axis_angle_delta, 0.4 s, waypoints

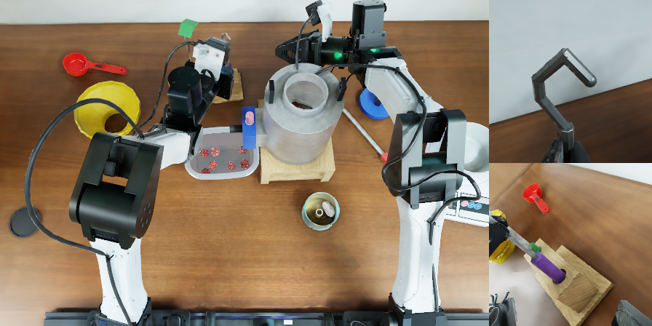R 574 -45 145, 28 91 -31, 71 -42 -56, 41. L 556 85 154, 91 -38 -16, -38 -92 0, 6. Camera 30 33 898, 35 1 -94, 1 -100 -1

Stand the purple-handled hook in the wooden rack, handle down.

right position: 0.0 0.0 -0.1; rotation: -0.69 0.61 0.40 0.1; gripper: 4.2
left position: -0.1 0.0 -1.9; rotation: 0.14 0.96 0.22 1.0; gripper: 0.0
